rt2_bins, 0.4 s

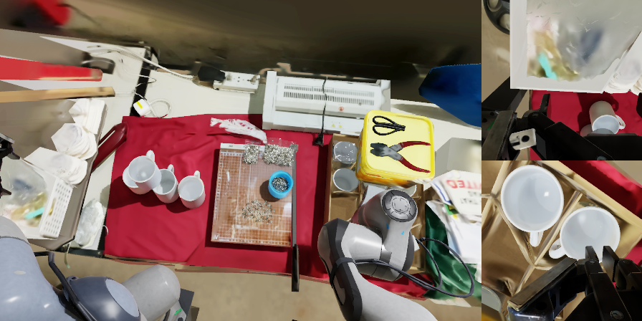R 329 -248 156, 0 0 -100, -64 77 0, 15. L 219 622 350, 0 0 -100, 97 25 0, 88. Camera 70 6 1212, 35 9 -93, 25 -97 0

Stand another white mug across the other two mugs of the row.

0 129 127 92 128 128 128 212 128 128 128 128 128 128 0
